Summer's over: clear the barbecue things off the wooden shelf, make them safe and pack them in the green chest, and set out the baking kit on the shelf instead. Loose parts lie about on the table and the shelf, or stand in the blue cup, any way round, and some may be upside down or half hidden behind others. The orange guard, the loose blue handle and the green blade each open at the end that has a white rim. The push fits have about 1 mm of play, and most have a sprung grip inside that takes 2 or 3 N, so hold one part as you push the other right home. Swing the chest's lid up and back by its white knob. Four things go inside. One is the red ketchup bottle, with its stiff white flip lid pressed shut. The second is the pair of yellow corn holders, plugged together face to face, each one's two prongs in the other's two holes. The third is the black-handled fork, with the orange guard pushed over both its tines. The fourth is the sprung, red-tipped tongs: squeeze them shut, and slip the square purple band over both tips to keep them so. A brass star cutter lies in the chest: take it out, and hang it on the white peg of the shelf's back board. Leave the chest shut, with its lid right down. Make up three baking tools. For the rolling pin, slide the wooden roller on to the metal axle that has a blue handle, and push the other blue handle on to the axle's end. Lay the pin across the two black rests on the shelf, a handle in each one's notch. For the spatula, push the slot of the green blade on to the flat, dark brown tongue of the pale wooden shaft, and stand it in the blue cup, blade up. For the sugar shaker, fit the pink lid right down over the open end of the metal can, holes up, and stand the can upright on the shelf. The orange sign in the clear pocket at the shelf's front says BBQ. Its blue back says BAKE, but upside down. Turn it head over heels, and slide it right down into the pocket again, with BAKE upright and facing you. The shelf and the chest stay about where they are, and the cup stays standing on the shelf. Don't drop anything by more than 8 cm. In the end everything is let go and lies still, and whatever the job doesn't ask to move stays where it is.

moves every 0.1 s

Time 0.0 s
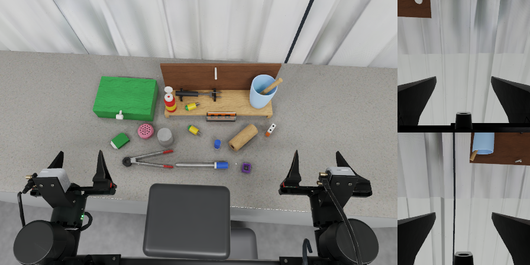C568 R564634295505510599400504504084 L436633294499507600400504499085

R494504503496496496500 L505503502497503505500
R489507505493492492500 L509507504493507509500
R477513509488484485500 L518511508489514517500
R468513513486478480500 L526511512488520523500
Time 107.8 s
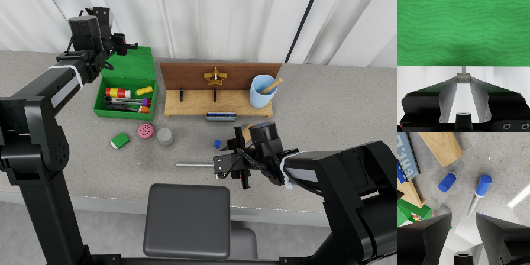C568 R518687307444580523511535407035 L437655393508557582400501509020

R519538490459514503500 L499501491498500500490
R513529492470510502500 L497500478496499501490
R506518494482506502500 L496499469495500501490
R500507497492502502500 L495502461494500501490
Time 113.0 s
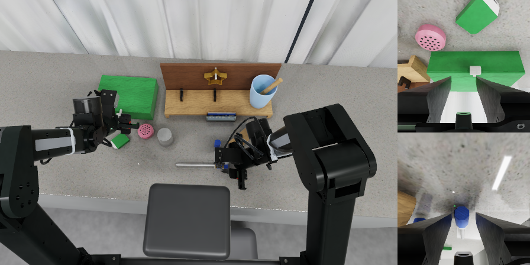C568 R518704304444583500498498400035 L441684338513581558401504516039

R500501502501500499472 L564491490492517490510
R500501502501500499472 L568494488491518490507
R501501501501500499484 L568499486490517490510
R501501501501500499489 L569502485489517490508
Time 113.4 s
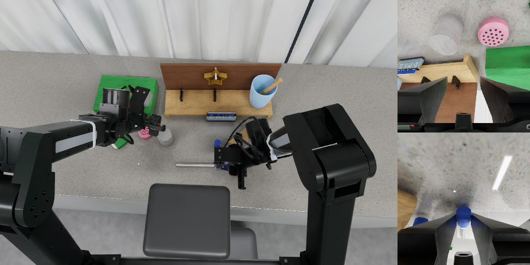C568 R518704304443582500498499400020 L467682335536582544410519539052

R501497501501500499489 L568505485488517491508
R501492500501500499489 L568506486488517491505
R509482501502496500490 L568508485488516491500
R517475501502493502490 L567510484487516492500
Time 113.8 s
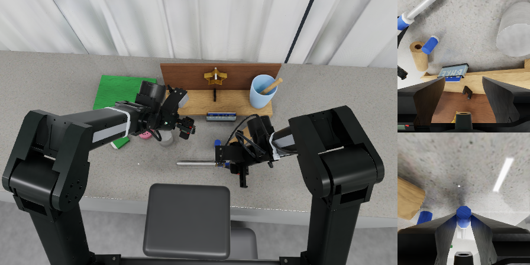C568 R520700305444583501500501400020 L494684331553582522424535554057

R533469503505487505490 L567512485487516493500
R542465504508482509490 L566514485486515493500
R549463504512480512490 L561519484486514494500
R549462502515480514490 L556522484487514495500
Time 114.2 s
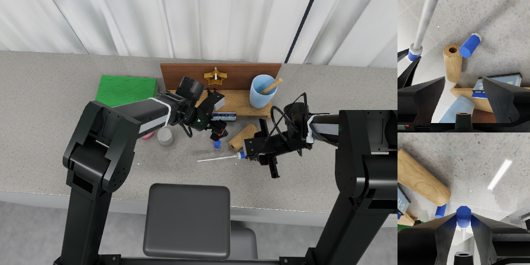C568 R538688310436577500517514402019 L519689328563578498440550562057

R549460502519483515490 L537518488490509497500
R548460502522485517490 L520513490493506499500
R539467500520489515490 L507507496496502500500
R530472499518492512490 L502504498
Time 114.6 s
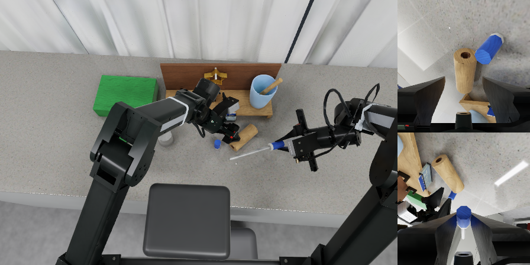C568 R557675313424564508526542413019 L527693325564576489445556562057

R514481498511495508490 L501503498
R503489498505498505490 L501503499
R497495498501499503490 L501503498
R497496498 L500504498
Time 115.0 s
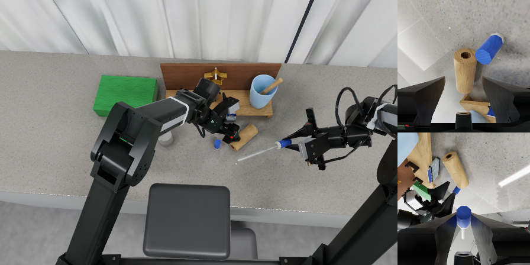C568 R560672313421560510527550418020 L527693325564576488445556562057

R497496498 L500503498
R497496498
R497497498498501503490
R498497499
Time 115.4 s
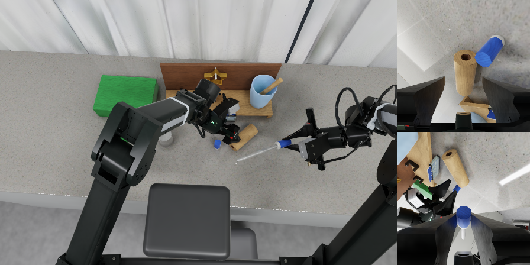C568 R559672313420559510526549417020 L527694325564576488445556561057

hold
hold
hold
hold
L503503500
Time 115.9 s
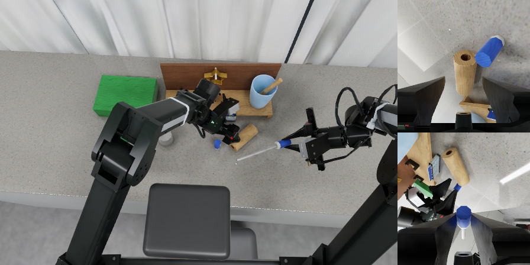C568 R559671313420559510526549417019 L527694325564576488445557561057

L506506499
L510511498
L513514499
L513513500
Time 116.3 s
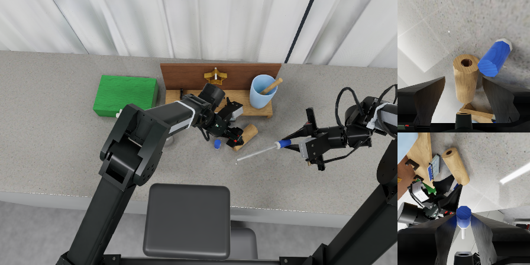C568 R559671313419558510525549417019 L531698323564576486445557561057

L511511500
L506507502
L502504503
L500502504502499500469
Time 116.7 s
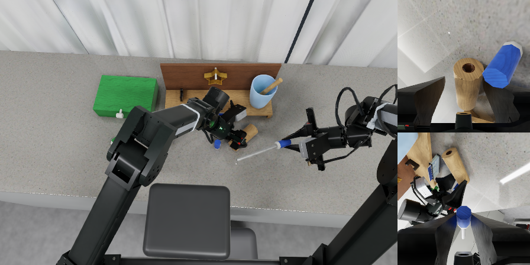C568 R559671313419558510525549417019 L534701323564575486446558561051

L499501504502499500469
L499501503501499500481
L499501502501499501487
L498501502501499501487
